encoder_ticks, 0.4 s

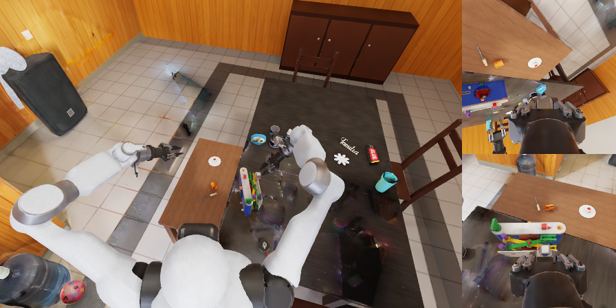R joints -117 -63 44 57 88 19 -80, 571 -245 176, -6 51 -86, 99 12 0, 36. L joints -82 -42 129 -92 94 5 -30, 624 179 272, 55 -62 -55, 83 44 33, 28. Camera -119 -62 1162, 63 -1 -77, 1 -100 2
720,1326,2548,2700,3046,2267,1140,36,1115,1573,3511,997,3117,2102,1706,28

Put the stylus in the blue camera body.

720,1326,2550,2699,3049,2265,1143,36,1115,1573,3511,997,3117,2102,1706,30
